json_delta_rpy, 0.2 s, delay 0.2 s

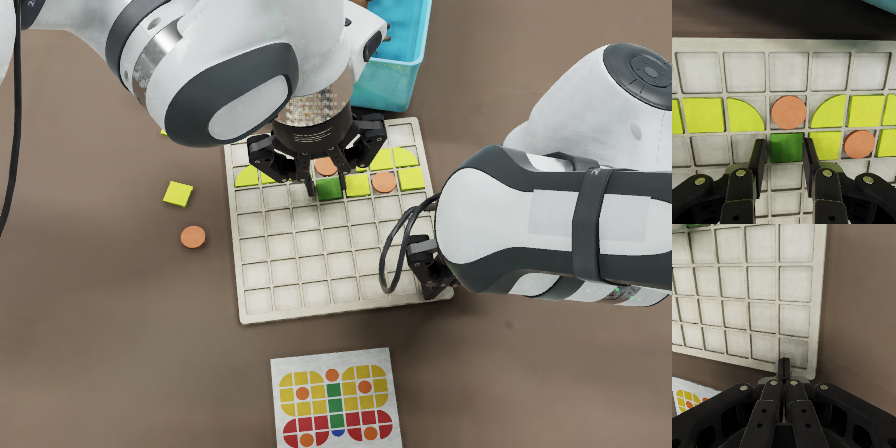R 367 -67 19, -8 35 -93, 20 -91 -36, 0. L 478 47 21, 1 -10 -100, 22 -97 10, 31. Camera -2 1 860, 46 3 -89, 7 -100 0

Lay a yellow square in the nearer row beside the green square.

{"left": {"position": {"x": 12.6, "y": 37.6, "z": 2.4}, "rotation": {"roll": 1.0, "pitch": -3.2, "yaw": -5.6}}}
